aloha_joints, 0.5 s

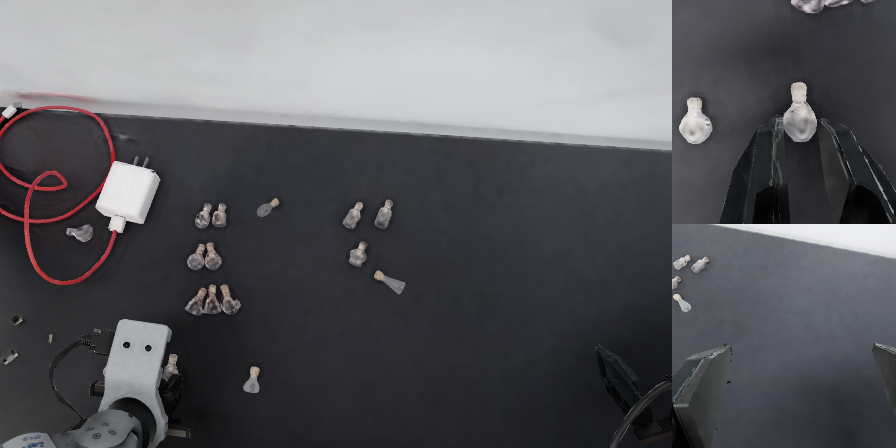R joints 5 -26 -40 -29 1 55 67, 231 -278 155, 73 32 -60, 35 -93 -6, 80. L joints 13 51 -12 -37 -78 48 50, 165 173 35, 46 -2 -89, -4 -100 0, 18. Camera 135 -12 763, 28 3 -96, 10 -100 0
[0.234, 0.898, -0.218, -0.652, -1.354, 0.830, 0.868, 0.22, 0.088, -0.453, -0.702, -0.510, 0.009, 0.968, 1.168, 1.00]

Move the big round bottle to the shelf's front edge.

[0.371, 0.913, -0.189, -0.531, -1.129, 0.665, 0.601, 0.00, 0.088, -0.453, -0.702, -0.510, 0.009, 0.968, 1.168, 1.00]
